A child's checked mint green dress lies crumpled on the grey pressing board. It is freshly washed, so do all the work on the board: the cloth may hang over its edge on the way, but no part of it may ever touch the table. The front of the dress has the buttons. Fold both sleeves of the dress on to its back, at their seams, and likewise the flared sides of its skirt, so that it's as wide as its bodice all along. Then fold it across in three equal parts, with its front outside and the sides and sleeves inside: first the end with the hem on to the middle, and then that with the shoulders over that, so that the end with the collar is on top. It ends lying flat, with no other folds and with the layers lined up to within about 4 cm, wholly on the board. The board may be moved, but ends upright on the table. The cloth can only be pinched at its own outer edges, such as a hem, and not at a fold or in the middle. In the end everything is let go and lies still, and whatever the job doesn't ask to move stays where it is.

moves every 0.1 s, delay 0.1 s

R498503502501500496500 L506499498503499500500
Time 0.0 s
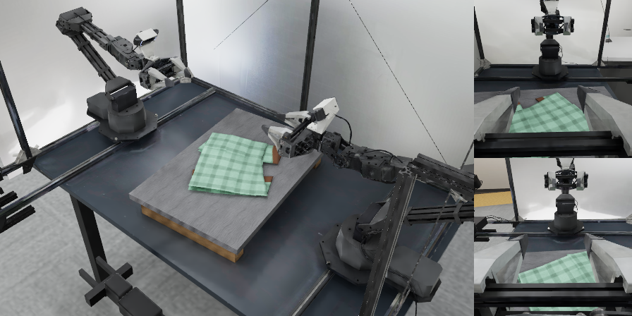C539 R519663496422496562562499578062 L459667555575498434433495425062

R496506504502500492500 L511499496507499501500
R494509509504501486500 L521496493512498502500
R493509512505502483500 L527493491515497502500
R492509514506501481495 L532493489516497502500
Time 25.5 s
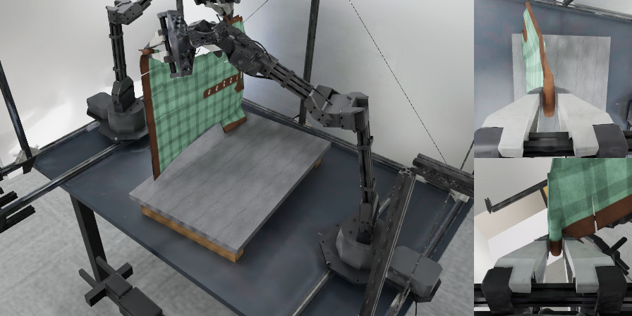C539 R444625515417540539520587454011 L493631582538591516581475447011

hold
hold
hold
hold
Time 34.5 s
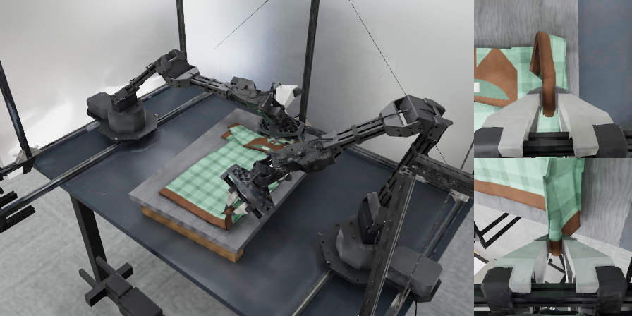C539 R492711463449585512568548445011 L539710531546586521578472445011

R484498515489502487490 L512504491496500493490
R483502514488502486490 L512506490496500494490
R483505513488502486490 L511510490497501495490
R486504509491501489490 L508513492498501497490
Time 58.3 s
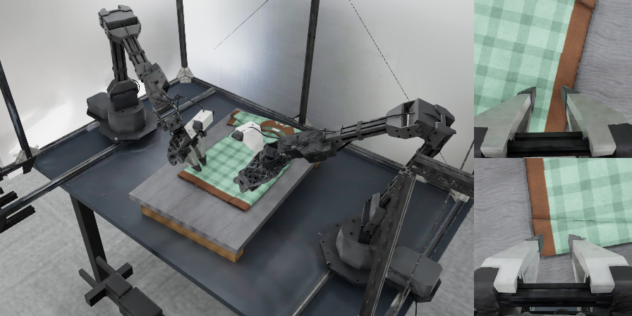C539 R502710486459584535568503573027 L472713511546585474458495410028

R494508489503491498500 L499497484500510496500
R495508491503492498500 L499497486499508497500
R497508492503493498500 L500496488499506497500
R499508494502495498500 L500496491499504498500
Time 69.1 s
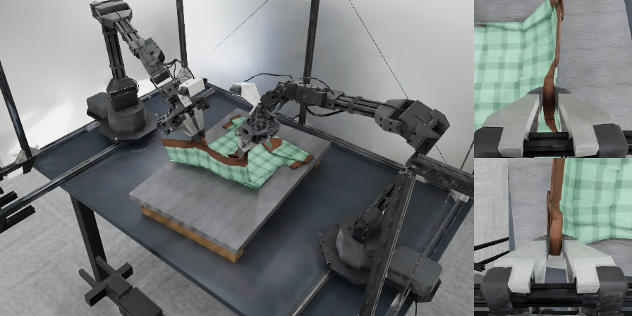C539 R499689490453588500555529578012 L472693514548578460437499422011

R488516472513498502490 L490510464501500505490
R487517473512498503490 L490511466500500505490
R485517473510498503490 L488512467499500504490
R484517474509498502490 L487513467499500504490
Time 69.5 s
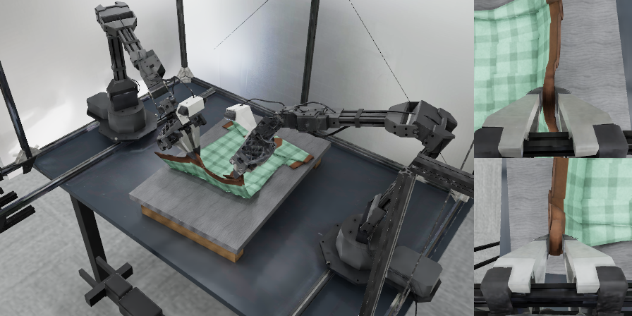C539 R496698480454588510555520581012 L469700505542583463438497421011

R483517475508499502490 L486513466499500503490
R482519474507499502490 L485512466500499503490
R480519474506499503490 L484512466500499502490
R481517475505499502490 L485511468500499501490
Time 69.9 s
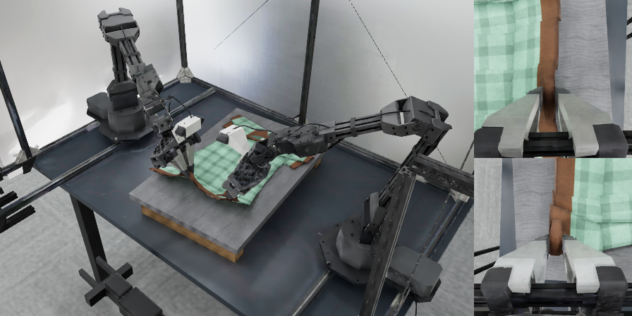C539 R491708471454587517557514581012 L464709495538586467440495420011

R485509483504498502490 L489504476
R487508487503498502490 L492502479
R488507490502500503490 L494502481497499499490
R489507489502499503490 L494502482497499499490
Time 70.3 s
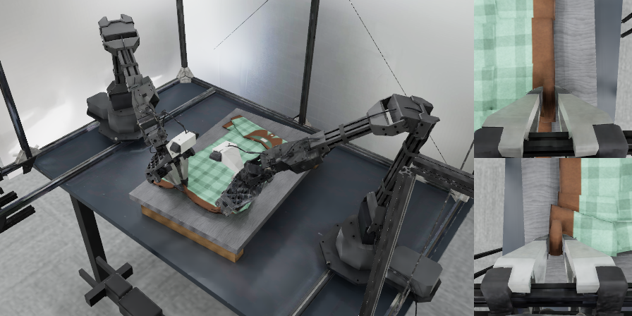C539 R488714466455587519558512580012 L460715490537588470442496418011

R489505489502498503490 L493500483496500499490
R491502492502498502490 L495497485496501498490
R492500493502499502490 L496495486496501498490
R492500494502499502490 L496495487496501499490
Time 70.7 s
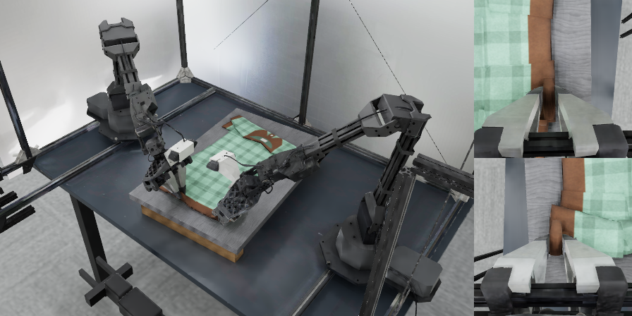C539 R487717463456587521559511580012 L459718488537588470443496418011

R492500493501498503490 L496495487496501499490
R492500494501498503490 L496495487495501499490
R492499494501499503490 L496495487495501499490
R493498495501498502490 L496493488496501499490
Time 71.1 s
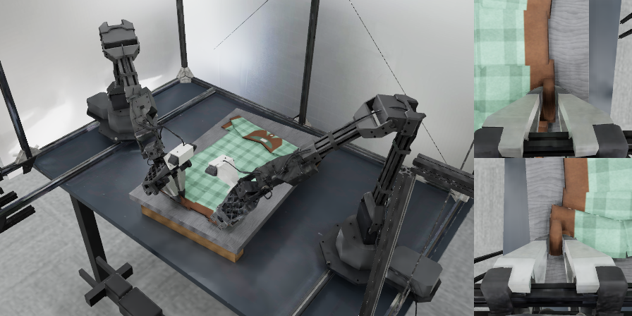C539 R486720462456587522559511580012 L458721487537587468444494417011

R494495496501498502490 L496493491497501499490
R494494497501498502490 L497491491497501498490
R494492497501498503490 L497490492497501498490
R494492497501498503490 L497490492497501499490
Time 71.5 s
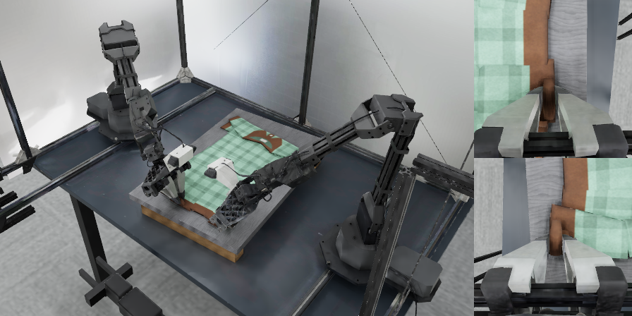C539 R486721462456587522559510580012 L458721486537587468444494417011

R494492497501498503490 L497490492497502499490
R495492497 L498490493497501499490
R496493498 L500492495
R496494499 L500493497
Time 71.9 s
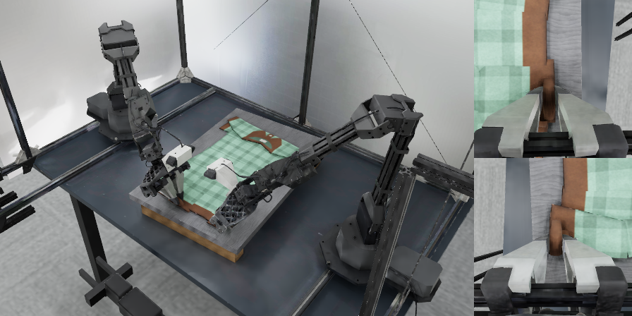C539 R485720461455587522558510581012 L457720485537587467443493418011

R497495500 L500495498
R497496500 L501495499
R498497500 L501495499
L501496499
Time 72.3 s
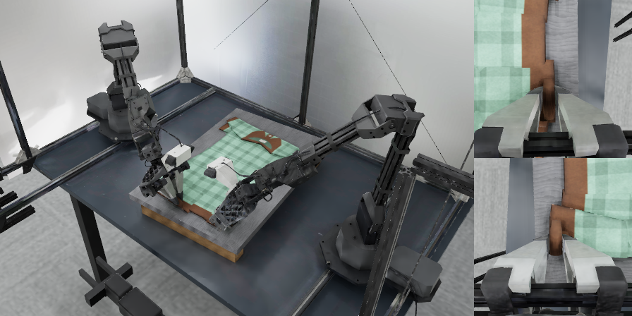C539 R485719461454586522557510581012 L457720484537586466443493418011

L500497500
hold
hold
hold
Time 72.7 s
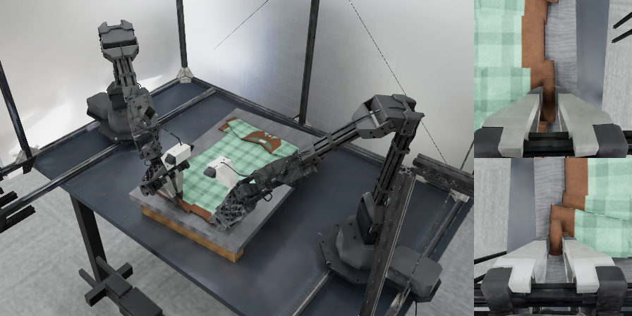C539 R485719461454586522557510581012 L457719484538586466443492418011

hold
R500500500500501500515 L501501501501500500518
R500500500500501500515 L501501501501500500518
R500501500500500500511 L501501500500500500514
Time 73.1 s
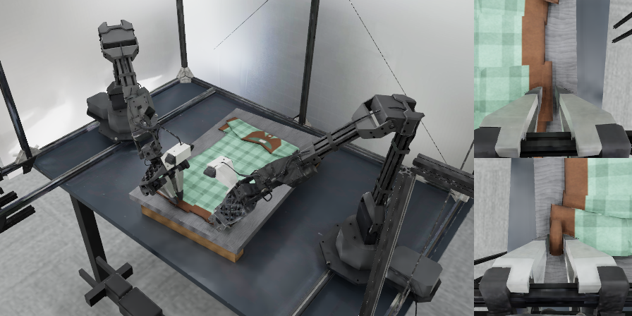C539 R484719461453586522558511581023 L457719484538586466443492418026

hold
hold
hold
hold
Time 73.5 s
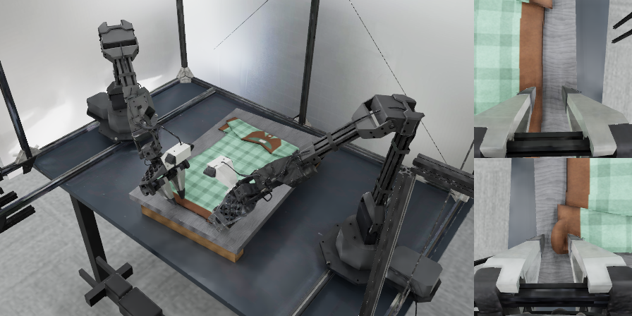C539 R484719461453586522558511581024 L457719484538586466443492418028

R505490499501500499500 L497491503
R508479498501501498500 L494480506501499500500
R514478508501500498500 L491477510501494504500
R518483519501499499500 L488481511500489507500
